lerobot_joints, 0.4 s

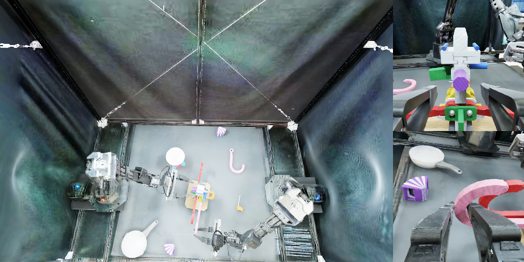R joints 41 24 30 65 -57 -43, -194 2 105, 17 95 -24, 98 -13 17, 14. L joints 9 13 58 18 -72 -4, 1 30 138, -16 -99 -2, -99 16 -1, 54. Camera -219 16 1240, 44 -1 -90, 1 -100 1
{"right_j1.pos": 40.9, "right_j2.pos": 23.6, "right_j3.pos": 30.4, "right_j4.pos": 65.4, "right_j5.pos": -57.5, "right_j6.pos": -42.7, "right_grip.pos": 23, "left_j1.pos": 8.7, "left_j2.pos": 12.9, "left_j3.pos": 57.8, "left_j4.pos": 18.3, "left_j5.pos": -72.1, "left_j6.pos": -4.1, "left_grip.pos": 89}

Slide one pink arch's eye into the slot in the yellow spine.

{"right_j1.pos": 40.9, "right_j2.pos": 23.6, "right_j3.pos": 30.4, "right_j4.pos": 65.4, "right_j5.pos": -57.5, "right_j6.pos": -42.7, "right_grip.pos": 0, "left_j1.pos": 7.9, "left_j2.pos": 13.6, "left_j3.pos": 57.7, "left_j4.pos": 17.3, "left_j5.pos": -72.2, "left_j6.pos": -3.9, "left_grip.pos": 89}
